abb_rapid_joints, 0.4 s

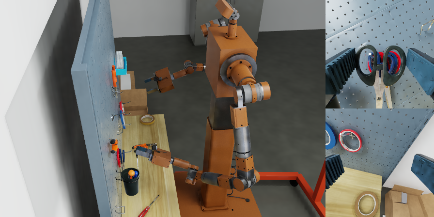R joints 69 -70 -83 -119 14 29 -9, 386 -396 287, 94 0 -35, 10 -96 27, 88. L joints -83 -69 144 -83 127 57 -111, 471 210 277, 93 -25 26, -11 -88 -46, 65. Camera 491 1561 1452, -8 -82 -56, -99 10 0
T_ROB_R: MoveAbsJ [68.7,-69.8,-83.0,-119.1,13.5,29.0,-8.6], vmax, fine, tool0;
T_ROB_R: g_MoveTo 88.0;
T_ROB_L: MoveAbsJ [-83.4,-68.9,144.0,-82.9,127.0,56.6,-111.1], vmax, fine, tool0;
T_ROB_L: g_MoveTo 64.7;

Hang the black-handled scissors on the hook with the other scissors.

T_ROB_L: MoveAbsJ [-83.7,-68.6,143.7,-83.3,127.1,55.8,-111.6], vmax, fine, tool0;
T_ROB_L: g_MoveTo 23.8;
